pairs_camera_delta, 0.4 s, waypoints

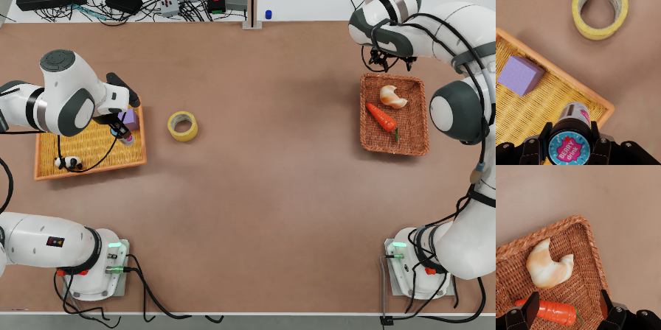R 528 -337 1039, 52 54 66, 71 16 -69, 72. L -406 -110 948, -2 32 95, 72 66 -20, 47. Camera 1042, -1 -34 -94

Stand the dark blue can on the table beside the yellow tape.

R: grip=-1 | L: position x=+15 y=-5 z=-2 rotation rx=-1.5 ry=+1.4 rz=-0.5 grip=-39
